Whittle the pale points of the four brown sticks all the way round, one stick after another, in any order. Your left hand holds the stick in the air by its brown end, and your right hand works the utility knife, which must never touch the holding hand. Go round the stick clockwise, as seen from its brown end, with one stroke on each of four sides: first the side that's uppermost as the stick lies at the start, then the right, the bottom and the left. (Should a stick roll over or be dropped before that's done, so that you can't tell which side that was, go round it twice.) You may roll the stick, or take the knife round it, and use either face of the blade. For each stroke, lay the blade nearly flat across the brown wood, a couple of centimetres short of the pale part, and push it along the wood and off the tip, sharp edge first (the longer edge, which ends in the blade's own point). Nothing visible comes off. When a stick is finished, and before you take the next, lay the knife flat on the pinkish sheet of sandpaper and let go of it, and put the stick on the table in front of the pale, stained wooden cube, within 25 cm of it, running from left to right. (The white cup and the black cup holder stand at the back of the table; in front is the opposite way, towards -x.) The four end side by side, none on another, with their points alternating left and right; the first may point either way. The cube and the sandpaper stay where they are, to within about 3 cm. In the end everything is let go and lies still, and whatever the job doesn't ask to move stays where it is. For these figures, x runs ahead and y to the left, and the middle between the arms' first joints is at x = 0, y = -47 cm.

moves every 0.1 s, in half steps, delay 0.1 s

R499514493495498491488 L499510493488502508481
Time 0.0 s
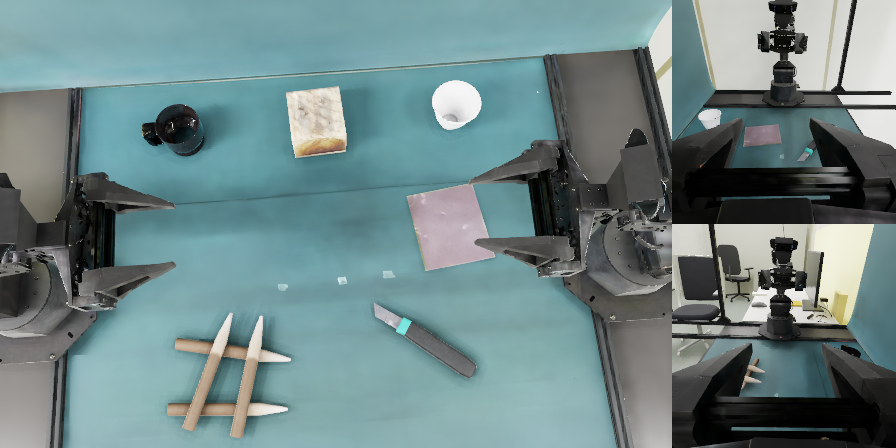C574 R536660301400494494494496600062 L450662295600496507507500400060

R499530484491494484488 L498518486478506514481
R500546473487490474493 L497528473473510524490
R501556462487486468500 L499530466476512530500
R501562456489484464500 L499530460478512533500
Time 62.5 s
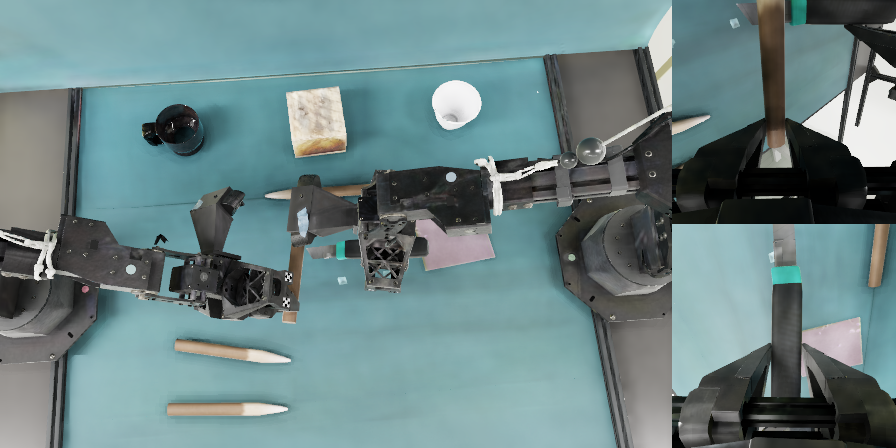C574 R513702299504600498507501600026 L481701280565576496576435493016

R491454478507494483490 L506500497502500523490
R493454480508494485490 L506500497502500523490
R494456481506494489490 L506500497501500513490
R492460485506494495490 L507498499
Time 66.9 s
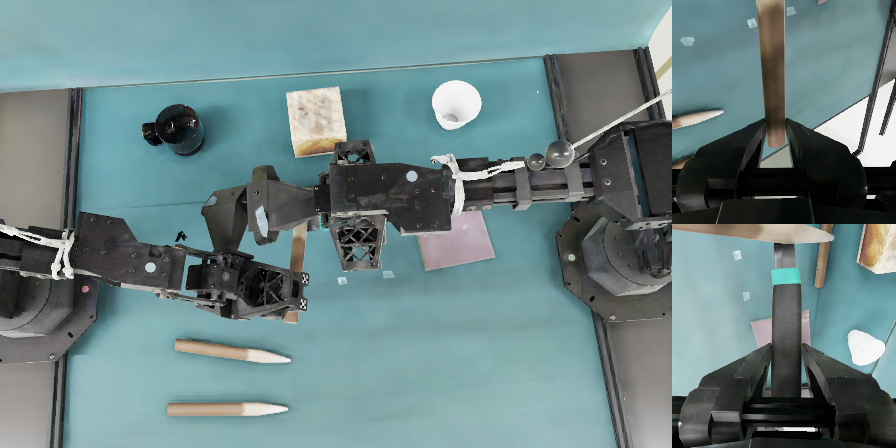C574 R506689312511598518494483598026 L482701280555583497583445492016

R498504569504504502490
R501504567
R505504565500504500490
R517524549500504508490 L501500499499500487490
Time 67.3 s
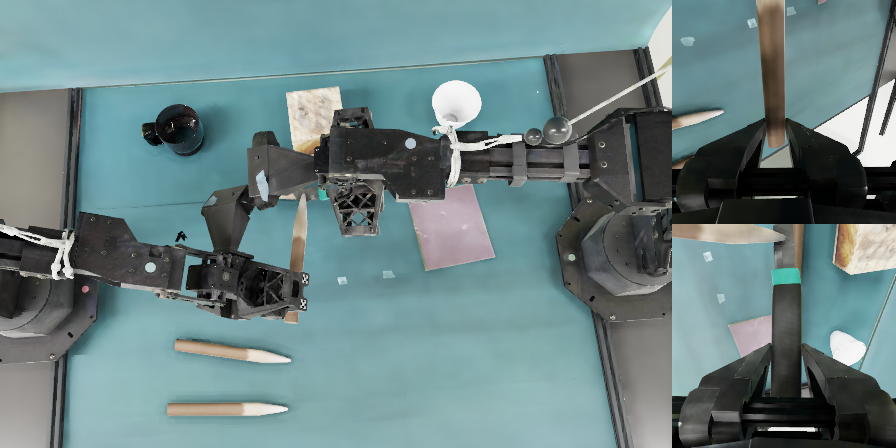C574 R506688322511598519495482598026 L482701280555583497583445492016

R528544531500504518490 L501500499499500474490
R532562503499502525490 L499498501496500463490
R533572483500502530490 L496496498495500456490
R526576463500504530490 L496496498495500453490
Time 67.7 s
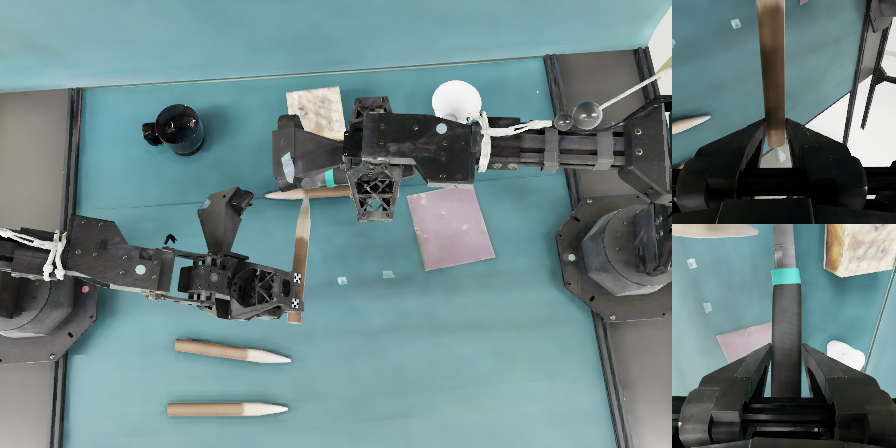C574 R510695325496598519499481598026 L483701280570571496571430493016

R518572446498502531490 L497496500495500453490
R512552457498498518490 L494498500497500470490
R508546455499498517490 L494498500497500470490
R504548448499504523490 L494500500498500464490
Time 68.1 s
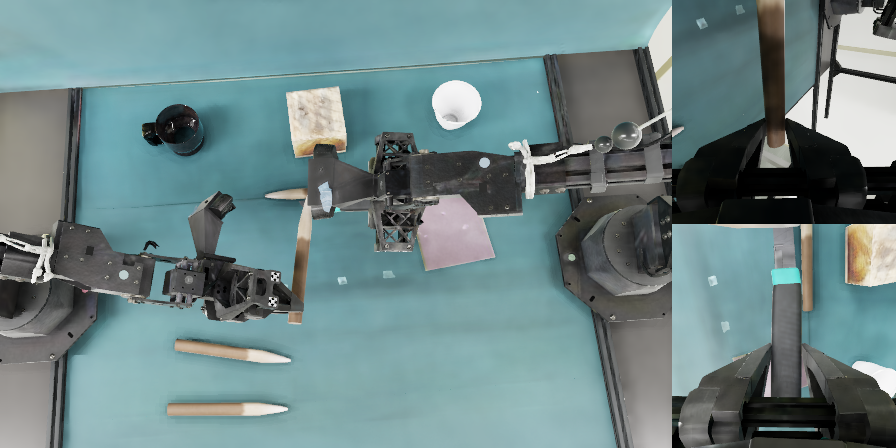C574 R512703317480596518503482598026 L483701280584553494553415495016

R497550430499502528490 L496498501498500456490
R494548422499500528490 L494504500497500455490
R495544426499498525490 L494504500497500455490
R496538436499496523490 L493506501498500456490
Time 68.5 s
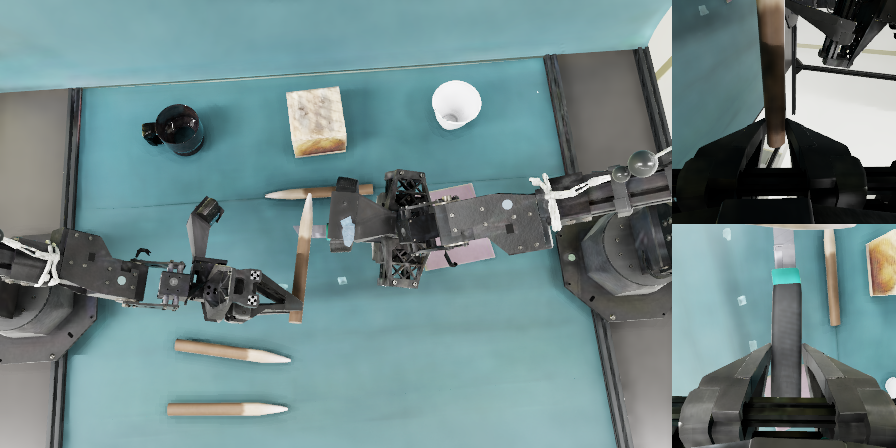C574 R510708304462591518508484598026 L484700280596527494527404498016

R499530463499496514490 L492506500499500472490
R506522471501496510490 L492504500500500476490
R510514475500498508490 L492506500499500474490
R511514479500496506490 L492508500500500482490
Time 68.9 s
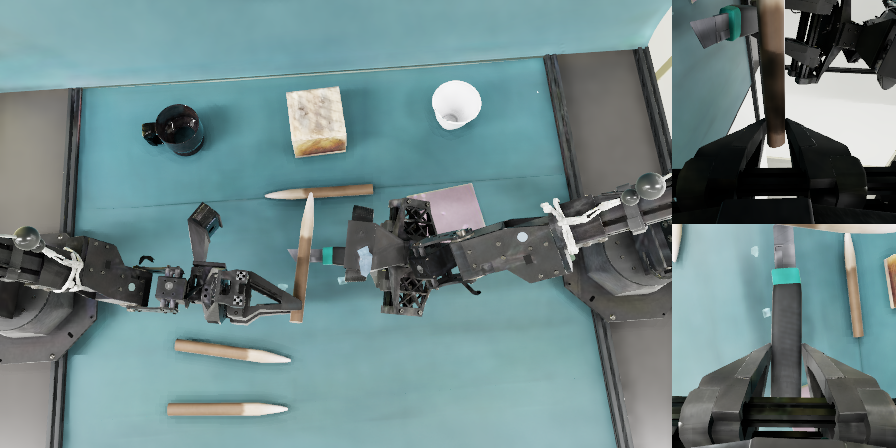C574 R510709298452586516509486599026 L485700280599508494508400499016

R515508487499496499490 L489508499499500493490
R516504494499496493490 L489508499
R516502497500498492490 L489510499
R514504498499498493490 L490508498
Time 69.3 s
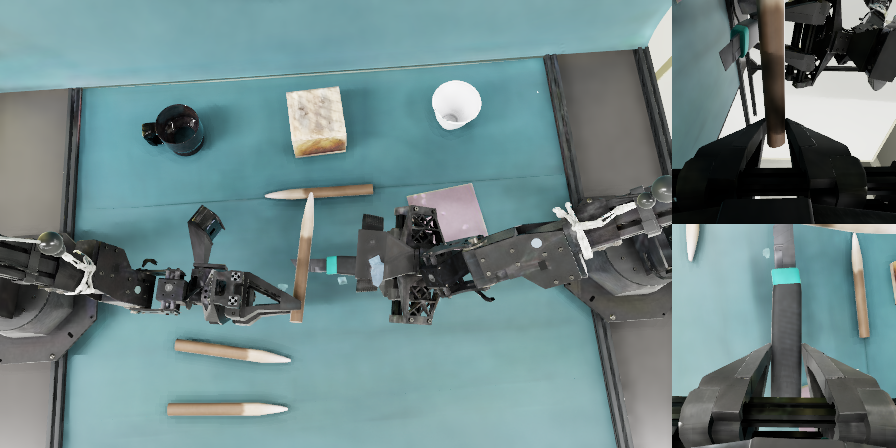C574 R512707295452586515506487599026 L484699280600504494504400500016

R509498498 L490508498
R507496496 L493506498
R504496499499500496490 L496504501
R503498497 L499500501
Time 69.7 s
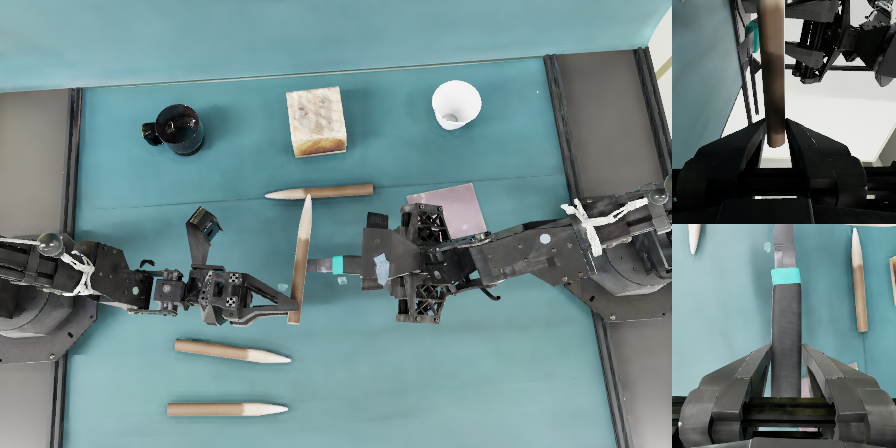C574 R513705295453587513505487599026 L483701280600505493505400500016

hold
R499506499
R497508500
R497510500
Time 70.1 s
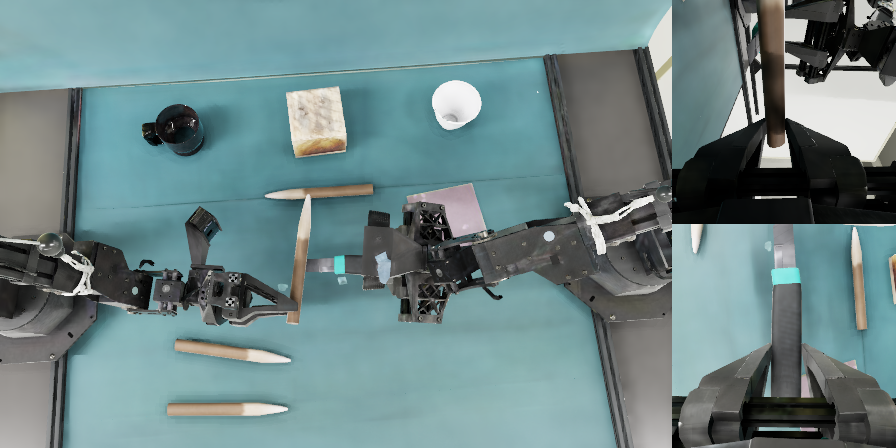C574 R514704295453587513505488599026 L483701280600505493505400500016

R497512500
R497512500
R497510500
R500512500
R500508500
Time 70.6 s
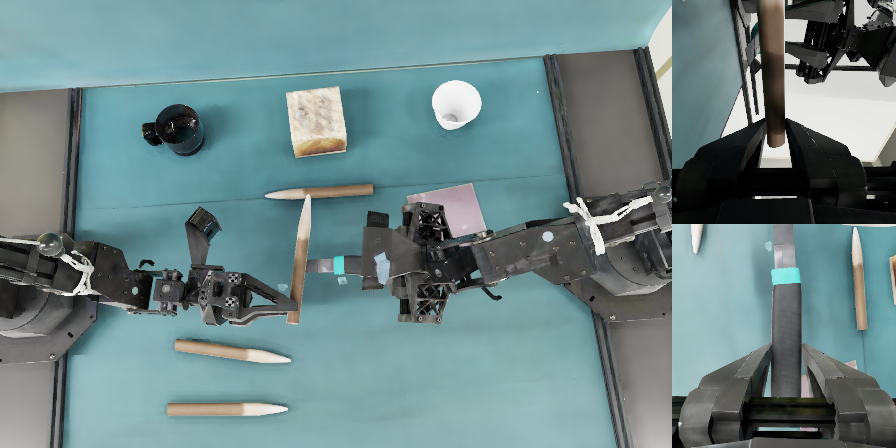C574 R513705295453588513504488599026 L483701280600505493505400500016

R500506500
hold
hold
hold
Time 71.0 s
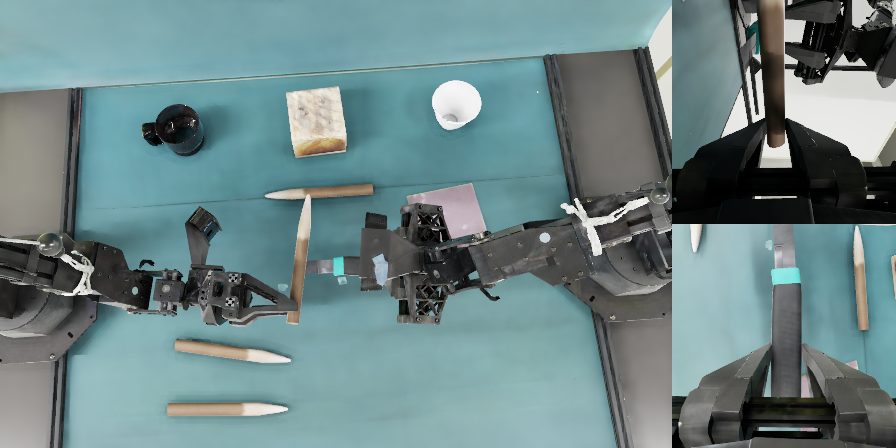C574 R513705295454588513504487599026 L483701280600505493505400500016

hold
R494494497501502504490
R488490492501506510490
R485486489502508514490
R483484491502506514490
R489490499502504509490
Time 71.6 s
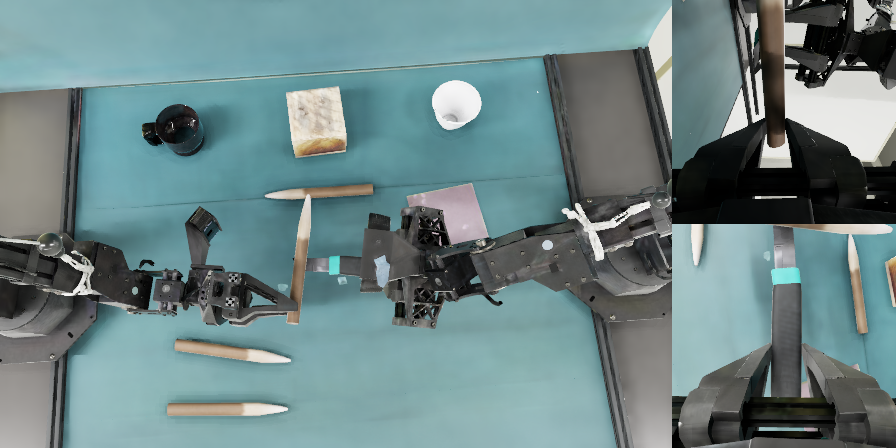C574 R511703293448584516510487599026 L483701280600505493505400500016

R494494508
R493496519503504503490
R493496531503506503490
R495496548506508500490
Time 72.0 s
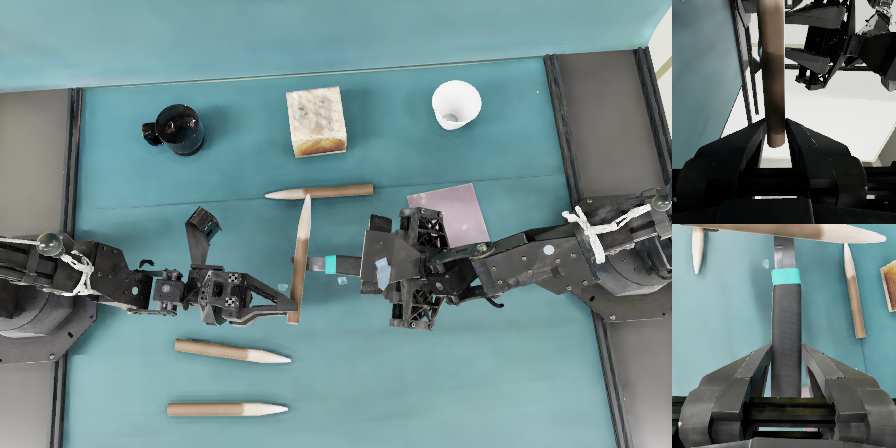C574 R510703295447583518511486598026 L483701280600505493505400500016

R497496556509508498490
R498496561510508499490
R495494563510508499490
R495492563510508502490
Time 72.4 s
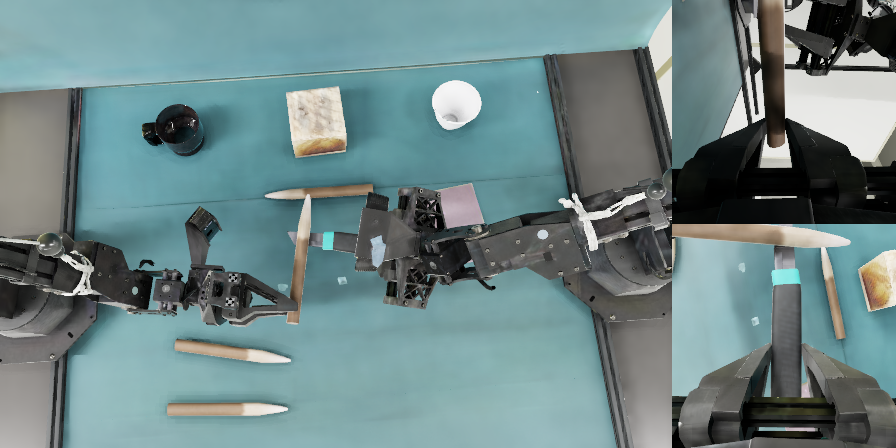C574 R510702304448582524515481597026 L483700280600505493505400500016

R494490565508508503490
R492492566506508503490
R494492568504508504490
R496492568501506504490
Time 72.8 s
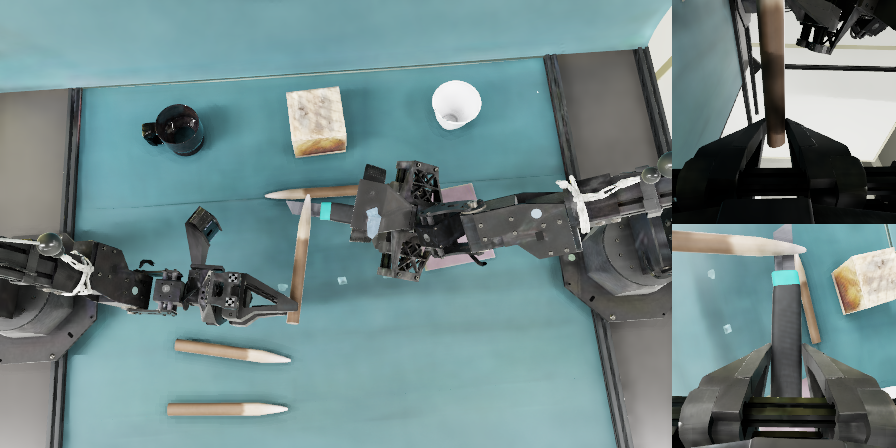C574 R509701316448580529519478596026 L483700280600505493505400500016

R498494564
R519498545501500499490 L495502507512500508490
R537500526501496499490 L489502515526500514490
R552502513501492499490 L486504526533498522490
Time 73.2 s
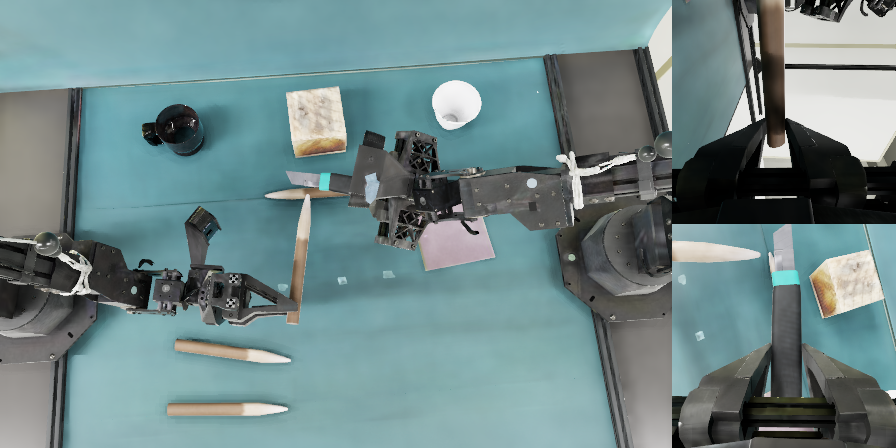C574 R510701323448580530518476595026 L483701280599509494509401493016

R556504509500490497490 L486508532533496527490
R558508510497490497490 L487514536531496531490
R558512510494490497490 L490514536531498531490
R558514507493490498490 L495512539531500531490
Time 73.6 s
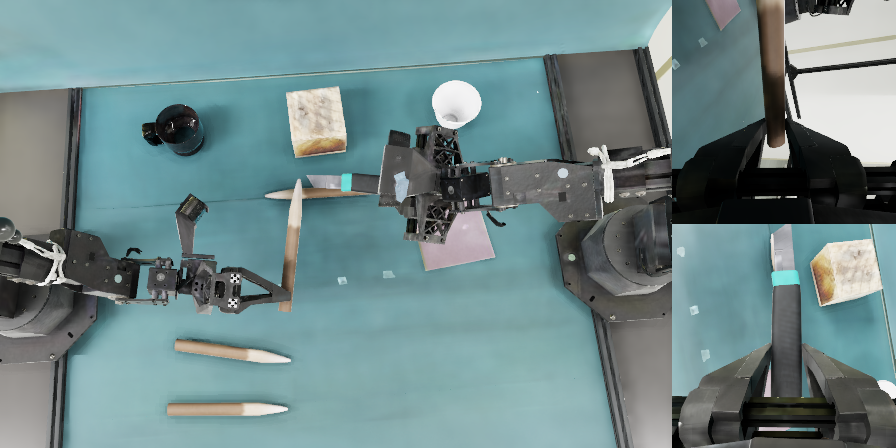C574 R519702324447581525509476597026 L479704286596528499527407474016

R555516504493490498490 L498510537529502533490
R549518504492490497490 L500508535529504533490
R544520501492490497490 L500506535529506533490
R541522501492490497490 L501508537529508533490
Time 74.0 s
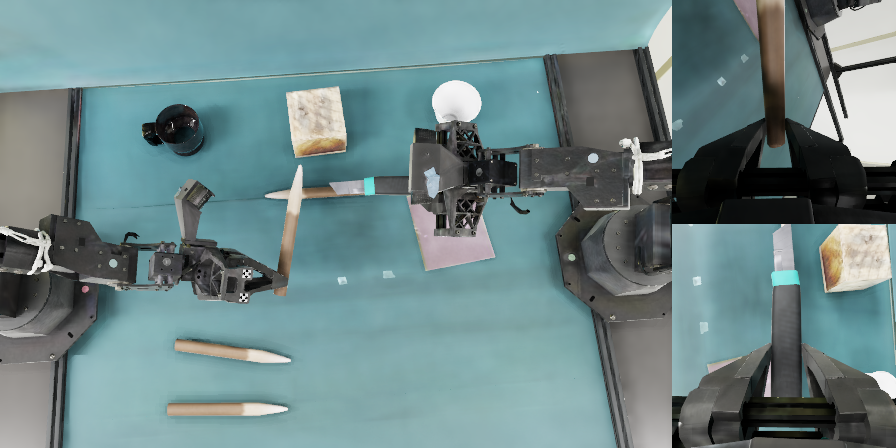C574 R527704324447583518500478598026 L478707292588548504545422457016

R537522499492490497490 L501508537527508533490
R534522499490490498490 L501508537527510533490
R531522499490492498490 L501508537525512534490
R531522499490492498490 L502510538524514535490
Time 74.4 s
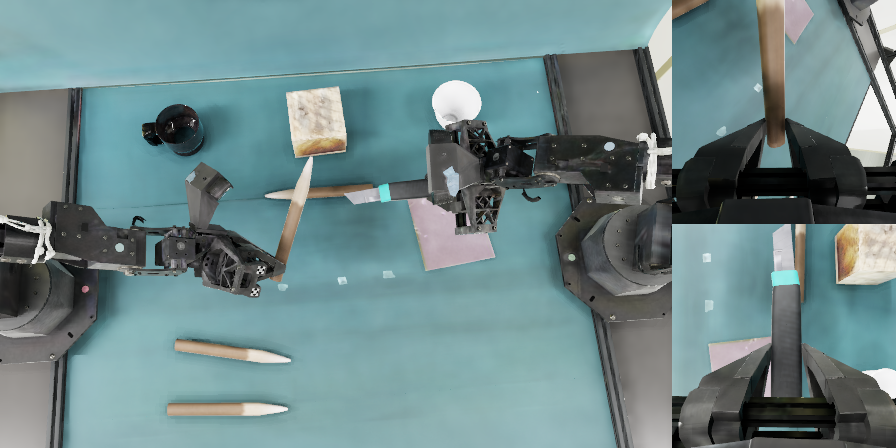C574 R532707324447584511490481598026 L477709298576565508557441443016

R530522497490490498490 L499516538522516537490
R530524497490490498490 L499516538518516535490
R531526496489490497490 L501516537515518535490
R530530494489490497490 L502518538515518535490
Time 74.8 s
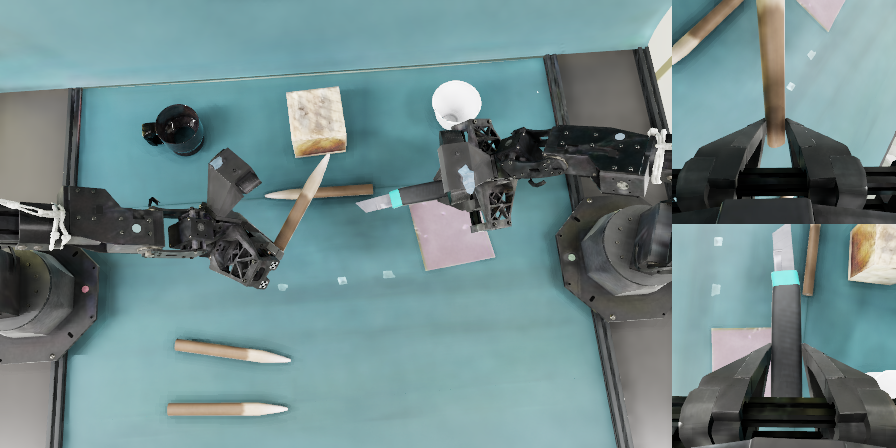C574 R535710324446584503481484597026 L475713304560579510560463429016

R532530493487490498490 L501518540514520536490
R533534492486490496490 L499520541511522536490
R533536492485490495490 L499520541510522534490
R532538490483490496490 L501522540507522534490
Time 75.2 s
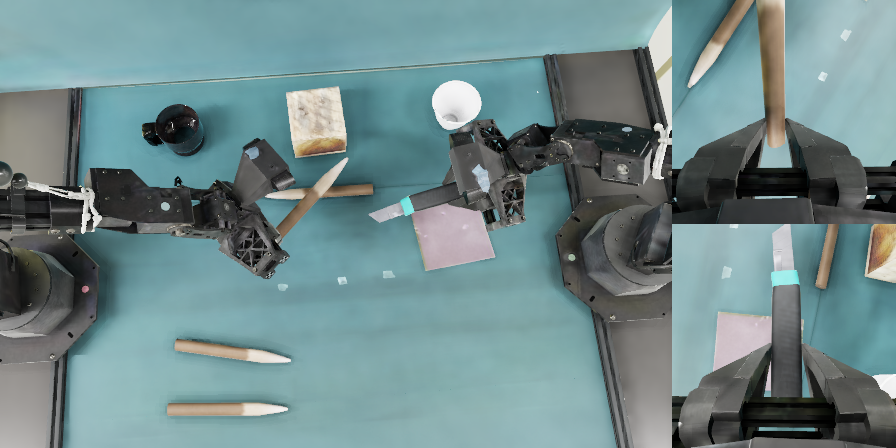C574 R539714324447585495471487595026 L474718310542590509556482419016

R530542489483488496490 L501524540505524536490
R529546487483488496490 L499528541502526536490
R529548487482488498490 L499532544501526534490
R528550486482490498490 L501534543500530530490
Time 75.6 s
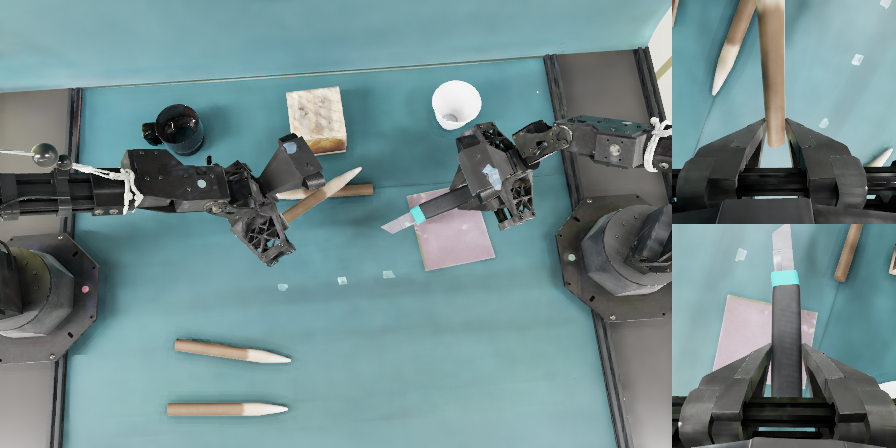C574 R543721323449584484460493591026 L473725317519598505541497409016

R528552486482490498490 L502532538497532527490
R523554484485490498490 L503532533497534521490
R521552484485490498490 L503532527498534515490
R516548485487492498490 L504528523500538508490
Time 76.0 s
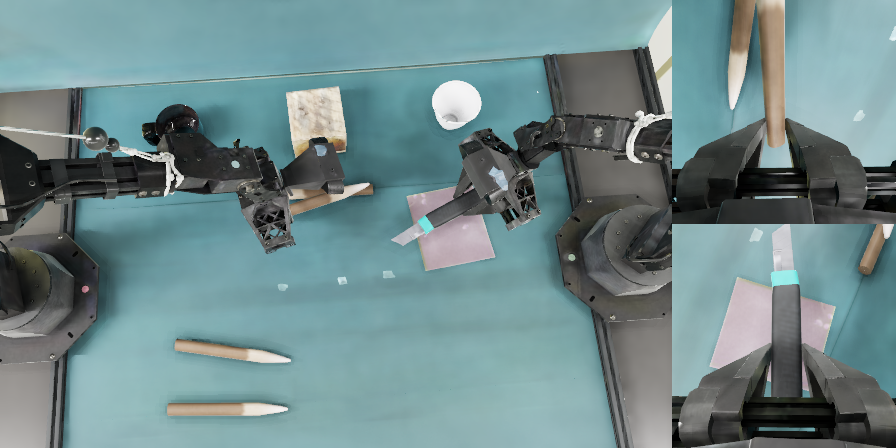C574 R546728323450583476452496588026 L473731321507600502522500403016

R515544484489494499490 L506526519498536504490
R514532485492498500490 L508514515500524500490
R512528486493500498490 L509512510501510499490
R511526488494500500490 L510512508
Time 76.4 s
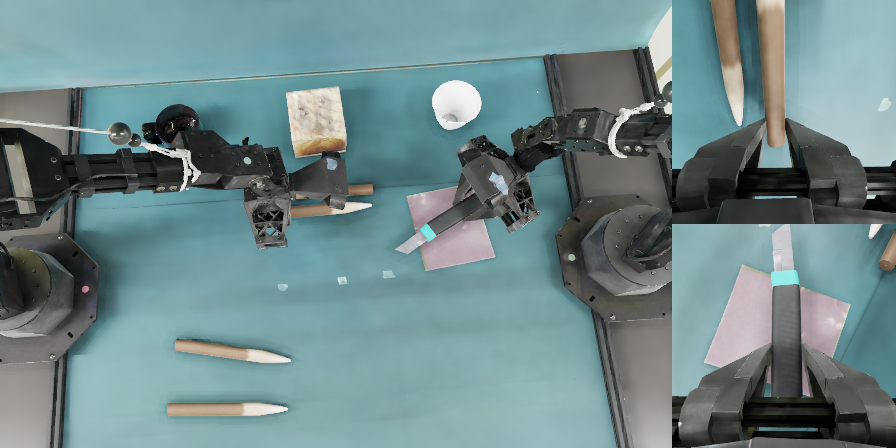C574 R546734322451583473448497585026 L472736323504600500505500400016

R511526488494498500490 L508512506
R511520488493500498490 L508508506
R511520488493502498490 L507506505
R511520488493502498490 L504510504
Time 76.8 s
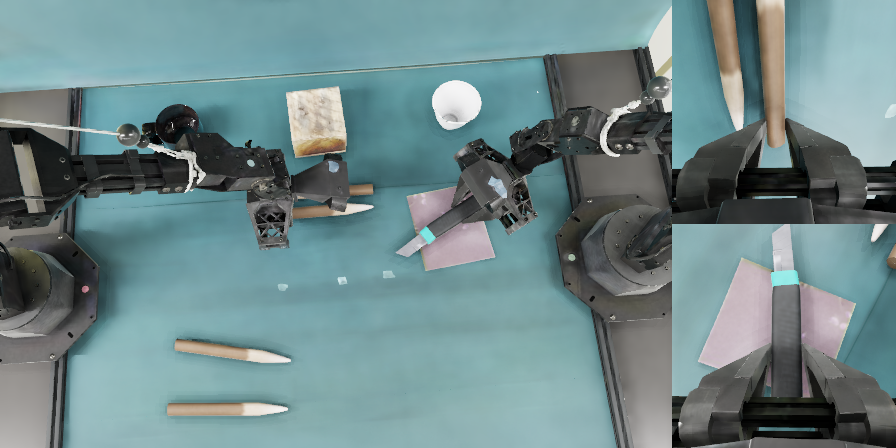C574 R546736323451583472446496584026 L473739323504600501505500400016

R511522488493504498490 L504510504
R511518488492504497490 L503508503
R512514486492504497490 L501504501
R512508486493502498490
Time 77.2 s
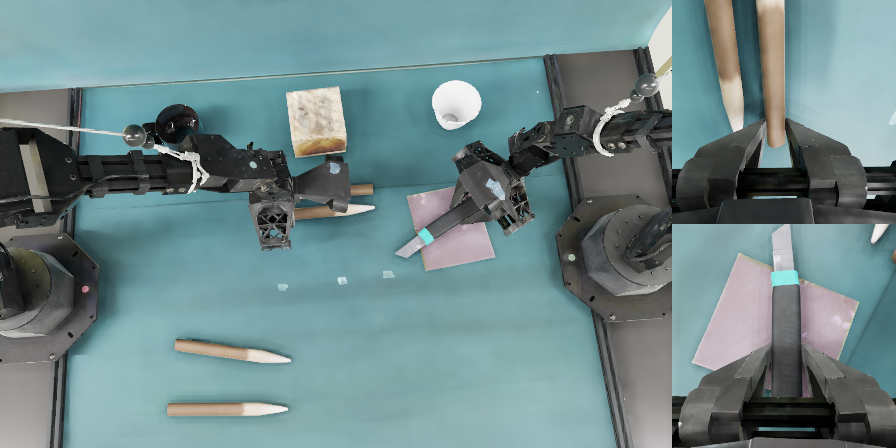C574 R546738323451583472446496584026 L474740324505600501505501400016

R512506486493502498490
R512506486493504498490
R511506488493504498490
R509504489
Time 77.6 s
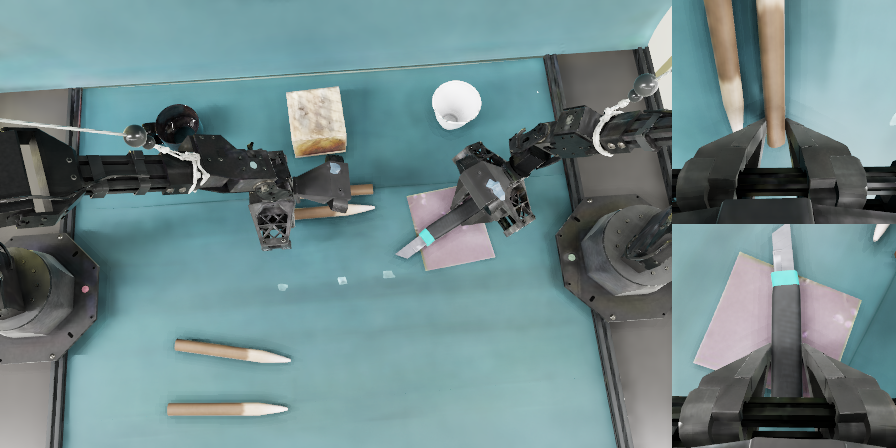C574 R547739322451582472447498585026 L474740324505600501505501400016

R506502492
R503502494
R502502496
hold
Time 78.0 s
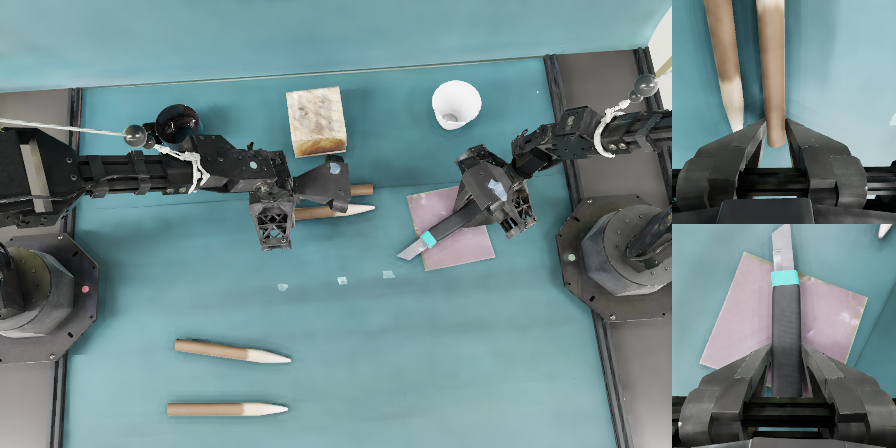C574 R547739321451582471448499585026 L474740324505600501505501400016

hold
R501500499500498500521 L499500501500502500514
R501500499500498500521 L499500501500502500514
R501500499500500500518 L500498503500500500511
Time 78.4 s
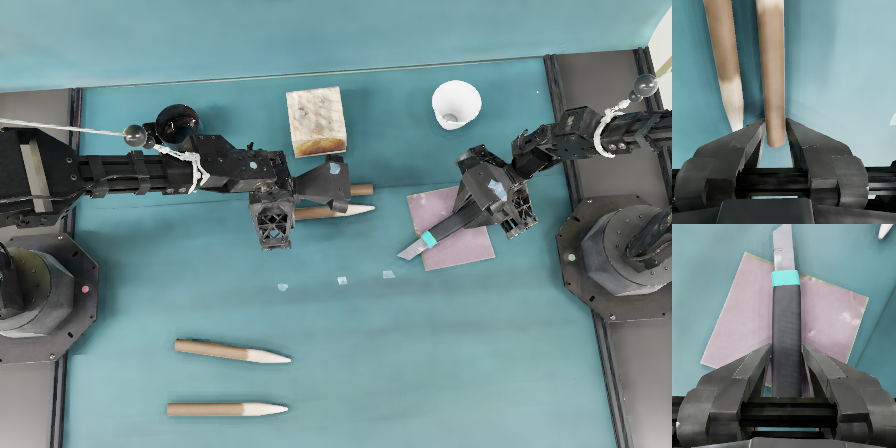C574 R548739321451582470447499585042 L473740324505600501504501400027

hold
hold
hold
R497500503
hold
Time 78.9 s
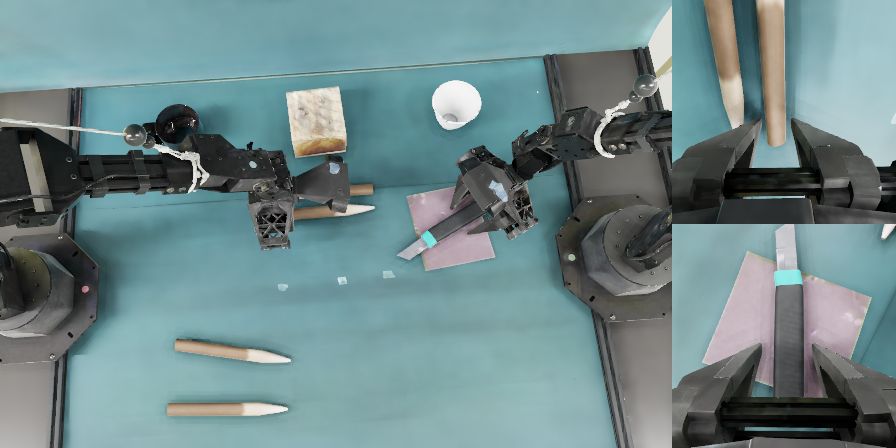C574 R548739321451582470448500585045 L473740324504600501504501400028

hold
R500498500 L503478500
R500494500 L503456500
R500492500 L497434484500502497500
